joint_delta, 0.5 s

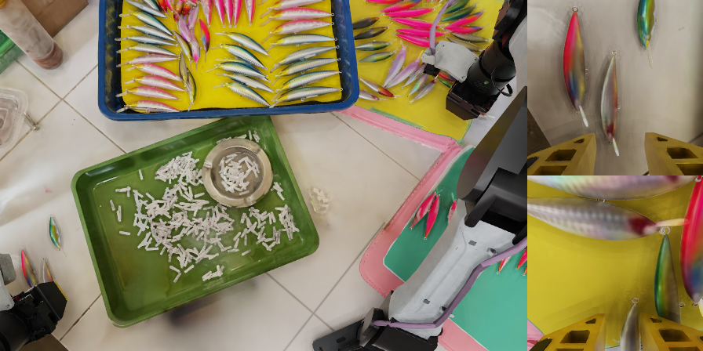R joints -46 131 103 -64 1 -76, 295 -460 12, -3 1 -100, 50 -87 -3, 22. L joints 44 96 53 -40 25 37, 261 305 32, 38 -23 -90, 4 -96 26, 32. Camera 144 -16 768, 21 -9 -97, -39 -92 0

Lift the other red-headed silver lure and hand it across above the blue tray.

R506504495517492513497 L429328534269683381496
